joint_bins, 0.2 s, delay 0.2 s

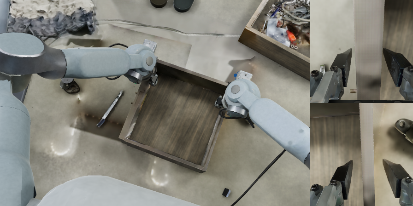R joints -9 58 -63 75 126 -25 51, 474 -160 71, 14 -1 -99, -8 -100 0, 44. L joints 0 -60 78 -70 -127 28 -40, 494 154 69, 13 -1 -99, -7 -100 0, 44. Camera 108 6 1182, 27 8 -96, 29 -96 0

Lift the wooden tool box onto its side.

128 128 127 128 128 129 128 110 128 128 128 128 128 128 128 110
